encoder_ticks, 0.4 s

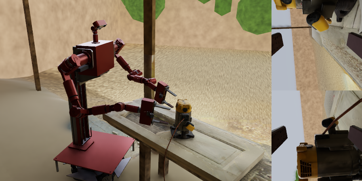R joints 125 -69 -107 -74 8 20 109, 672 -362 226, 99 6 -9, -9 -1 -100, 93. L joints 39 104 119 44 -15 -18 -88, 646 -45 199, 84 -49 -23, -20 11 -97, 94. Camera 939 -1681 879, -32 88 -34, 94 34 0
3473,1260,829,1205,2141,2276,3283,93,2496,3232,3397,2545,1875,1848,1041,94

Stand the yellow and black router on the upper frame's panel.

done
